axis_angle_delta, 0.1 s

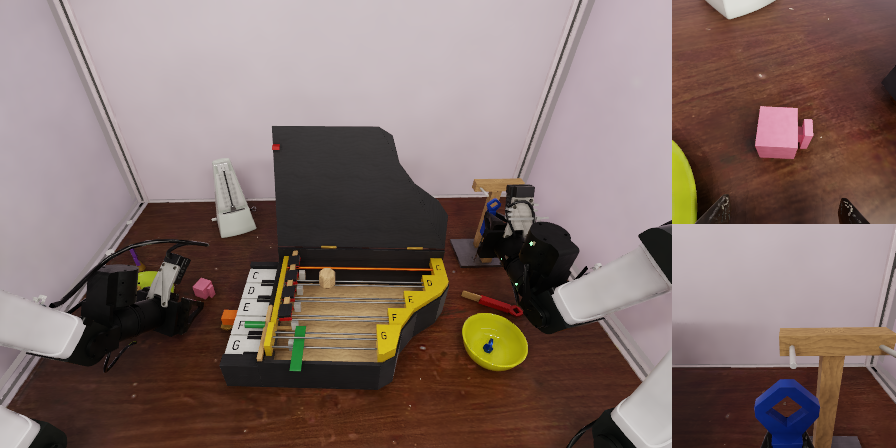R 422 -337 179, 100 3 0, 3 -100 -2, 14. L 329 305 34, 75 -32 -58, -37 -93 3, 63. Camera -163 -8 630, 78 -1 -62, -2 -100 -1

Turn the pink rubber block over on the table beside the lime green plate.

right position: 0.8 -0.6 -0.1; rotation: -0.52 -0.44 -0.73 2.0; gripper: 0.0
left position: 1.4 -0.5 2.2; rotation: -0.10 -0.98 -0.19 5.1; gripper: 6.3
